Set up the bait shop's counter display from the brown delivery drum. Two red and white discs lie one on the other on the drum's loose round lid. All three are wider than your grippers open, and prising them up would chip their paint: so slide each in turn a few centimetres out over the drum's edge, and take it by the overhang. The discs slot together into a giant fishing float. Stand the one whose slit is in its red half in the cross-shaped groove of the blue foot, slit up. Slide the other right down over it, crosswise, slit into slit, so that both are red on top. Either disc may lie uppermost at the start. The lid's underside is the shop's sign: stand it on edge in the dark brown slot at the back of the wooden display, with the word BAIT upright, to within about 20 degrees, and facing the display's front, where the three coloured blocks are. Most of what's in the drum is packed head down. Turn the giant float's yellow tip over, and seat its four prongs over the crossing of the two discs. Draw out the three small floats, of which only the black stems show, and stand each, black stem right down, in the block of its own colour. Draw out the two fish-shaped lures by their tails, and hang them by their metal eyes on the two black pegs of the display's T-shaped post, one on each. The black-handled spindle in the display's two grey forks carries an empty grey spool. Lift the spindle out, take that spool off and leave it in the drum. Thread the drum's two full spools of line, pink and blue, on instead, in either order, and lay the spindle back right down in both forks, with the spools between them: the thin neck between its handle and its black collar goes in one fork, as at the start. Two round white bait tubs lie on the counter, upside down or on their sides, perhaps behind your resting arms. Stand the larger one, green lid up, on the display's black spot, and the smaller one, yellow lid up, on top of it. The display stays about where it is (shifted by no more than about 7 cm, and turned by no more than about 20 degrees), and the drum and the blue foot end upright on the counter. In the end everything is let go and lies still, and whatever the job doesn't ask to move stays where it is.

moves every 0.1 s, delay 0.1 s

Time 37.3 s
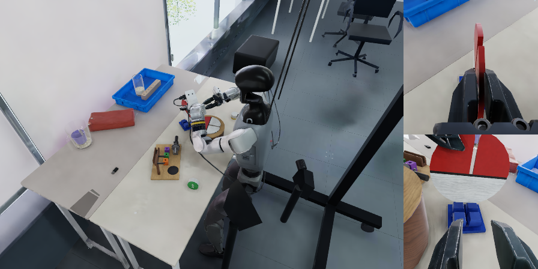C545 R502719523408530475472493596026e565668527 L478704510463555574591505542005e501697435

R506511508493505500500 L502500501
R503507506495504501500 L503500501
R505509506495504499500 L503500501
R506510506495504498500 L502500501
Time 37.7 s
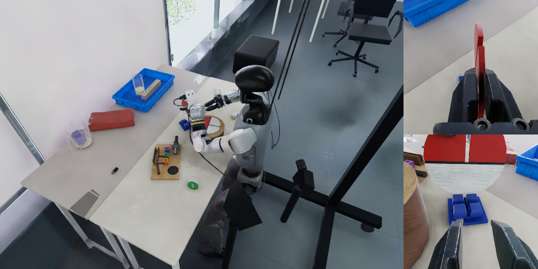C545 R502722524407528476475498597026e564672527 L478704510463555574591505542005e501697435

R507511506495504498500 L503500501
R507510506496504498500 L503500501
R506508505497503499500 L502500501
R506506504498502499500 L502500501
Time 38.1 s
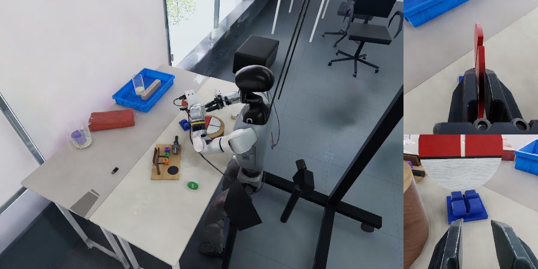C545 R503724525407527477476503597026e563674527 L478704510463555574591505542005e501697435

R506505503499502498500 L503500501
R506504503499502498500 L502500501
R506505503499502498500 L502500501
R506505502499502498500 L502500501
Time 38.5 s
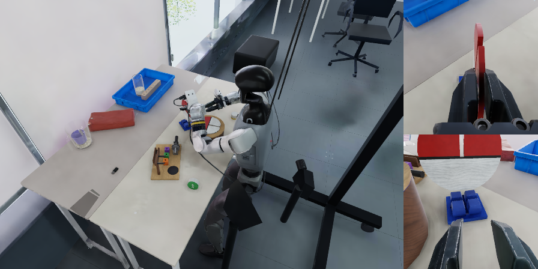C545 R503724525407527476476502597026e563674527 L479704510463555574591505542005e501697435

R506505503499502498500 L502500501
R506505503499502498500 L502500501
R506505502499502498500
R506505502499503498500
R506505502499502498500
R506505502499502497500
R507505501499501497500
R507505501499502497500
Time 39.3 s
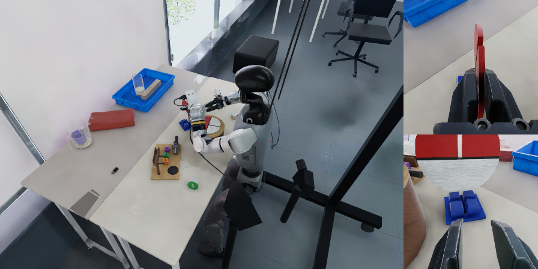C545 R503724525406527477477502597026e563674527 L479704510463555575591505541005e501697435

R507505502499502498500
R507505501
R506505502
R506506501499501497500
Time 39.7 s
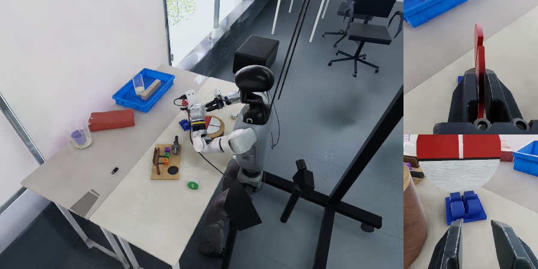C545 R503724525406527477477503597026e563674527 L479704510463555575591505541005e501697435

R506506501499501497500
R506506502499501497500
R506505502
R506505502499502498500
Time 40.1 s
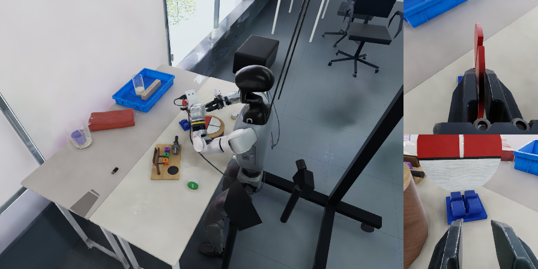C545 R503724525407527476476503597026e563674527 L479704510463555575591505541005e501697435

R506505503499503498500
R506505503499502498500
R506505502
R506505502499502498500
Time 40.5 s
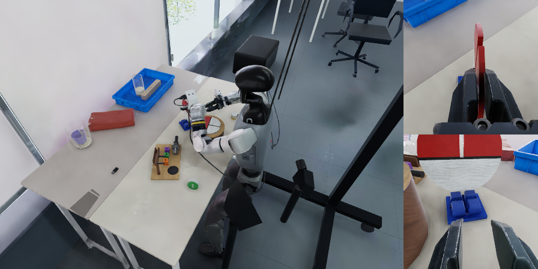C545 R503724525407527476476503597026e563674527 L479704510463555575591505541005e501697435

R506505502499502498500
R506505502499502498500
R506505502499502498500
R506505502499502498500
R506505502499502498500
R506506502499502498500
R506506502499502498500
R505505502
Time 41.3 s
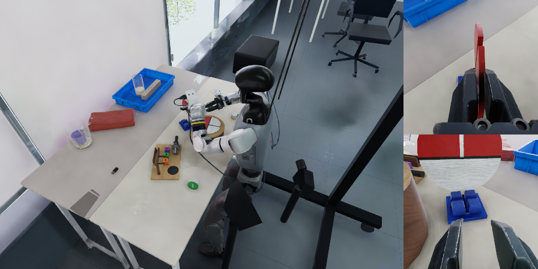C545 R503724525407527477476503597026e563674527 L479704510463555575591505541005e501697435

R505504502
R504504502
R505504502
R505504501
R504504502
R504504502
R505504501
R504504501
R504504501
R505504501
R505504501
R505504501
R504504501
R504504501
R505504501
R505504501
R505504501
R504504501
R505504501
R504503501
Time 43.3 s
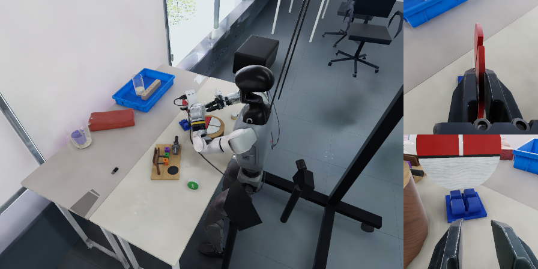C545 R504725525407528477477503597026e563674527 L479704510463555575591505541005e501697436

R503503501
R503503502
R503503502 L501501500500499501496
R503502501 L501502501500497501496
R503502501 L502503502500496501496
R503502501 L501505502500496501496
R503502501 L500507501500496502496
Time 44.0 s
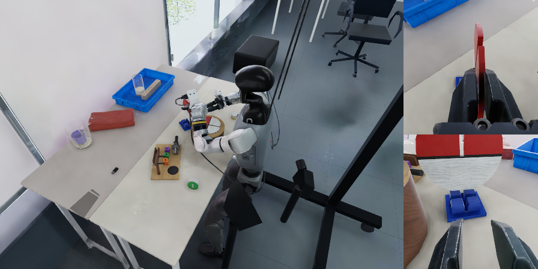C545 R504725525407528478477503597026e563674527 L480704511461555574590505543005e502698436

R503503501 L499507500500497502496
R503503501 L499507500
R503502501 L499507500
R503502500 L498508499
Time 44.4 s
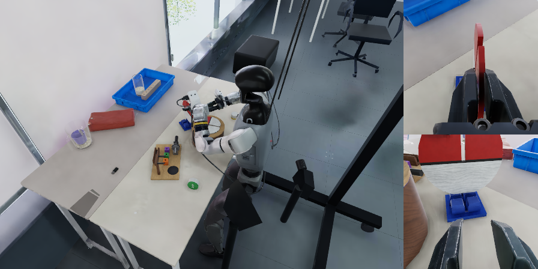C545 R504725525407528478477503597026e563674527 L480707512459554573589507545005e503700436

R503502501 L498509499
R503502501 L498509498
R503502501 L498509499
R503503501 L498510498
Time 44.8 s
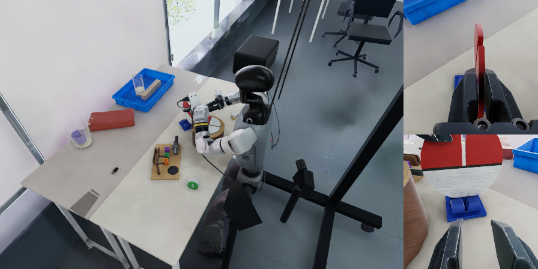C545 R504725525407528478477503597026e563674527 L480708512459554574589507545005e503700435

R503503501 L498510499
R503502501 L498510498
R503502500 L499513497
R503503501 L499516497497499499496
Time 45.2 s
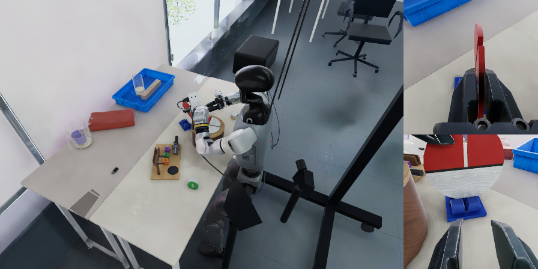C545 R504725525407528478477503597026e563674527 L480708512458551575589506546005e504701435

R503503501 L500500500500500500496
R503502501 L500500500
R503502501
R503502501
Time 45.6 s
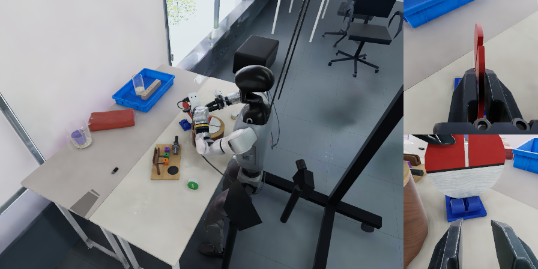C545 R504725525407528477477503597026e563674527 L480708512458551575589507545005e504701435

R503502501 L499502499
R503502501 L499498499
R503502501 L500493499
R503502501 L500490498
R503502501 L500489497498499499496
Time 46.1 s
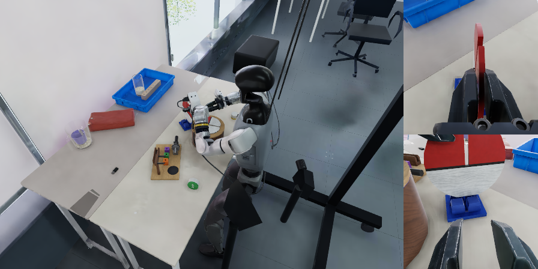C545 R504725525407528478478503597026e563674527 L480706512458552574589507546005e503700436

R502502501 L500490497497498499496
R502502501 L500492497497499498496
R501502501 L499500497497499498496
L498506497
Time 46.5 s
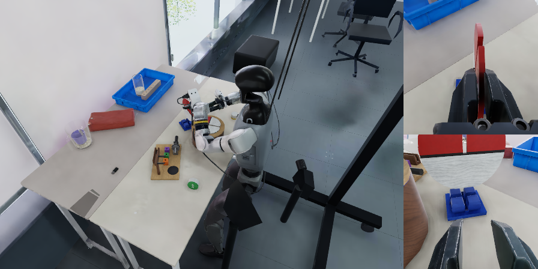C545 R504725525407528478478503597026e564674527 L480704512458555572588507546005e503699438

L499509499
L500510499
L499509499
L498505499
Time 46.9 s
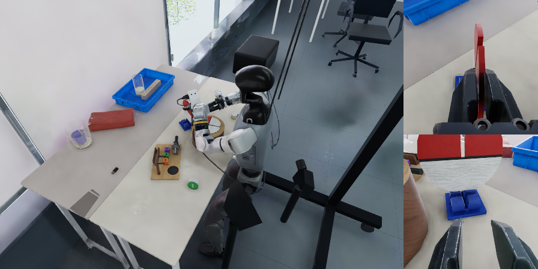C545 R504725525407528478478504598026e564674527 L480706512459555572589506546005e503699437

L498502499
L498503498
L498503498
L498502499
L498502499
L498502499
L498502499
L498502499
L498502499
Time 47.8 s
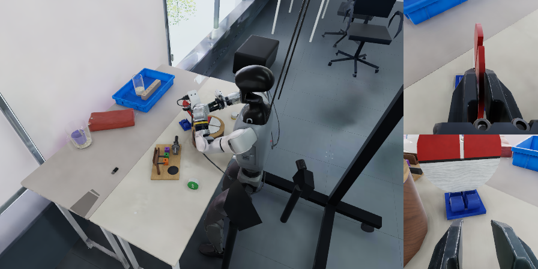C545 R504725525407528478478504598026e564674527 L480706511458555572588506546005e503699437

L499502499
hold
hold
hold
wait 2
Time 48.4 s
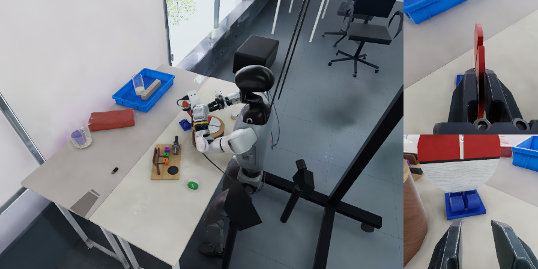C545 R504725525407528478478504598026e564674527 L480707511458556572588507547005e503700437

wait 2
L499501500
L499503499501500500496
L499505499
L500506500
L501504501
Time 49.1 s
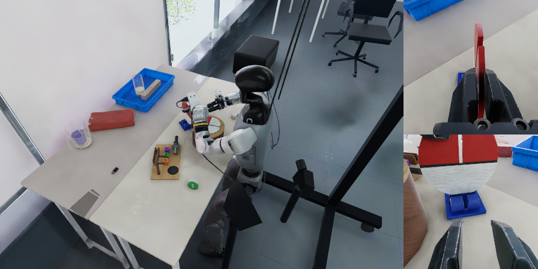C545 R504725525407529478478504598026e564674527 L479709511458556572588506547005e503700436

L501505501
L500506501
L500506501
L500505500
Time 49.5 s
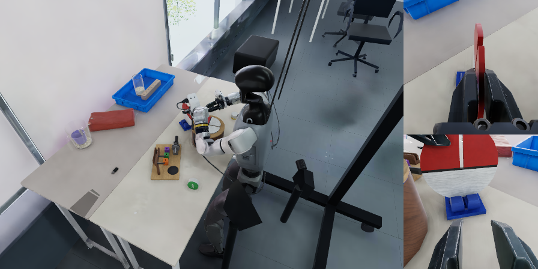C545 R504725525407529478478504598026e564674527 L480711511458555572588506547005e504701435

L500507500
L500507500
L500506501
L500506501
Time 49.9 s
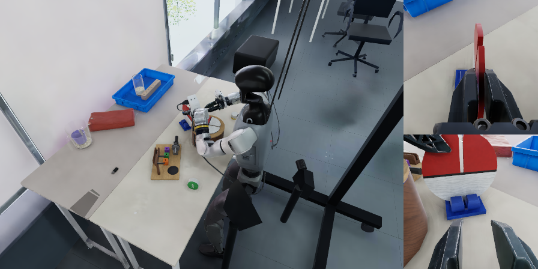C545 R504725525407529478478504598026e564674527 L480713511458555572588506547005e504702434

L500506500
L500504500
L500503500
L500500500500500500496
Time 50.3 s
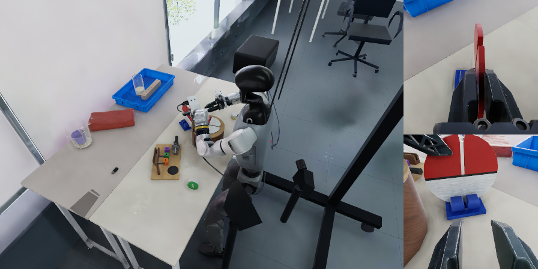C545 R504725525407529478478504598026e564674527 L480713511458554573588506547005e504703434

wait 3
R504499498506499502500 L500500500500500500522
R507499497513498504500 L500500500500500500522
R510498494518496506500 L500500500500500500515
R512498495520495507500
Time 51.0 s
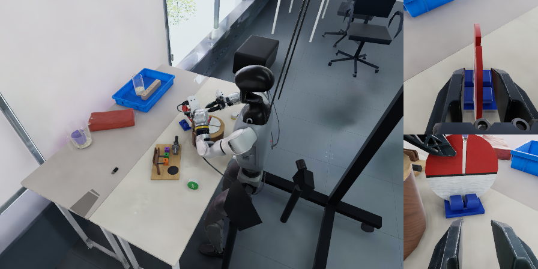C545 R506725525406527481477488597026e564674527 L479713511457554573588506547025e505703434

R512497494520495507500 L504496493
R512497495520495507500 L508492487
R510496494520496507500 L513485478
R510496494519496507500 L517481474
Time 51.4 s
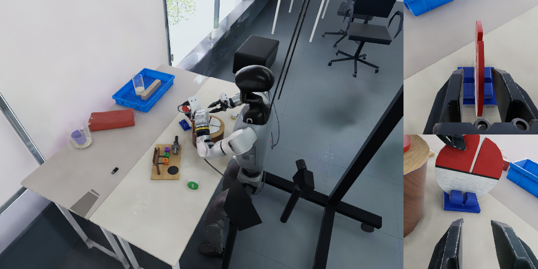C545 R509723525404523483475464590026e566674527 L482710506457554572588506548025e504704432

R510496495520496507500 L515485474498509500500
R510495494520496507500 L512491478495517500500
R510494494520496508500 L509497481492522501500
R510494494520496508500 L510497484492524500500e472473472
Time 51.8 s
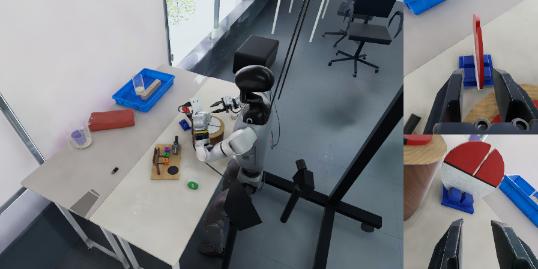C545 R512721524403519484476445580026e568672527 L484708499466557574593509535025e501702427

R510495493520495508500 L511498485492524499500e473469470
R511494493520496508500 L511500485492524498500
R511494492520496508500 L512501486493523497500
R512493492520496508500 L507500485493522499500
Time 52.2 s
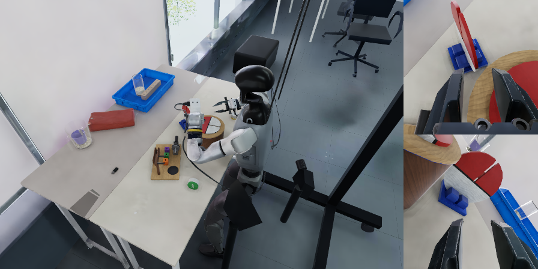C545 R516718522402513483480424562026e571669526 L489707492492566575599510502025e493691417

R512492491520495508500 L504499484493521500500
R514492491519495508500 L504498484493522500500
R515491490519495508500 L502499484493521500500
R516491489519495508500 L501498484493521501500
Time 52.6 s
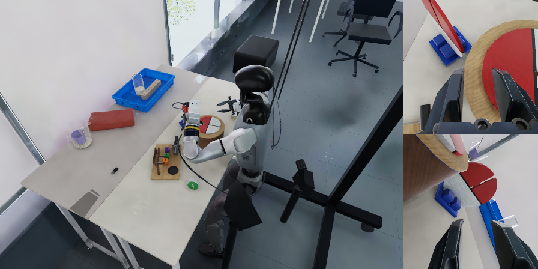C545 R520714520402508481485410542026e574665525 L492707487512572568596509474025e491682411

R518490487519494508500 L500498484493521501500
R519490485518493508500 L499498483493520501500
R522489482518492509500 L499498483493520501500
R523489482516492508500 L498497484494518501500
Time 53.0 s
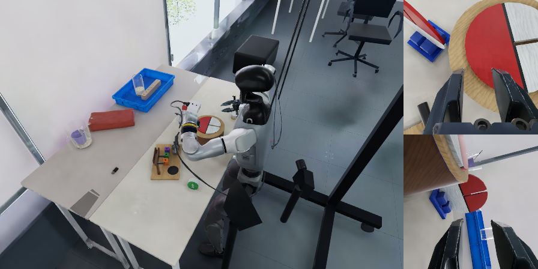C545 R526709516403502475492402521026e577662523 L495708480529578556585505448025e490676410

R518491485511494506500 L497496489496513501500
R515492487507495504500 L496496492498508501500
R514494488505496504500 L495495495499506501500
R514495489504496503500 L495495496499505501500
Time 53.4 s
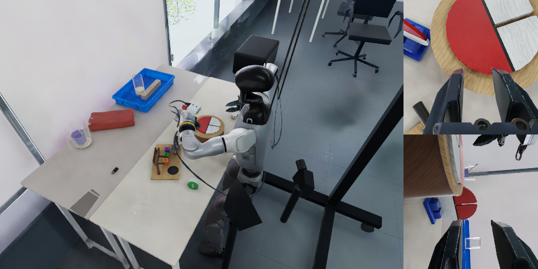C545 R530706512405500470497401511026e579660522 L496708477536580548578502438025e490674410

R512496490504496502500 L494495497499504501500
R510496492503497501500 L496495498
R510497492502497501500 L495494499501502501500
R510497492502498501500 L496494499501502501500
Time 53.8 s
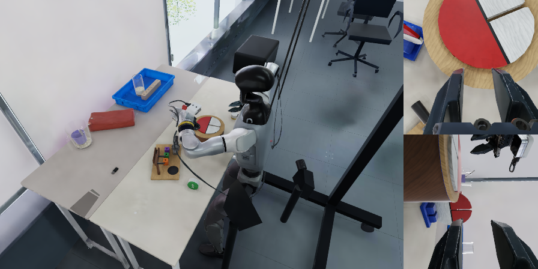C545 R533705510406498466500400507026e580658521 L496708476539581544574501433025e489673410

R510497492502498501500 L495494499500502501500
R508498494502498501500 L495494499500501501500
R506499495 L494494500
R504500497 L495495501
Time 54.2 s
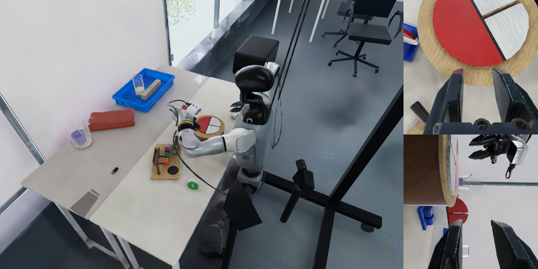C545 R535704508407497464502400504026e580658520 L496708475540582541572500430025e489673410

R504500498 L494495502
R503500498 L494494502
R503500498 L494494502
R503501498 L495494502
R503501498 L495494502
R503501498 L495494502
R503501498 L494494502
R503501498 L494494502
R503500498 L495495502
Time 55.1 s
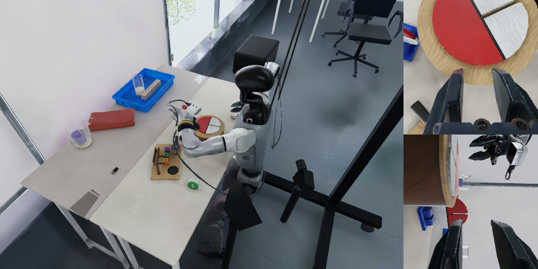C545 R535704508407497464502400504026e580658520 L496708475540582542572500430025e489673410

R502500498 L496495502
R502500498 L496495502
R502500498 L497496502
R502500499 L497496502
R502500499 L497495502
R502501499 L497496501
R502500499 L496496501
R502500499 L496496502
R502500499 L496496502
R502500499 L497496502
R502501499 L497496502
R502501499 L497496502
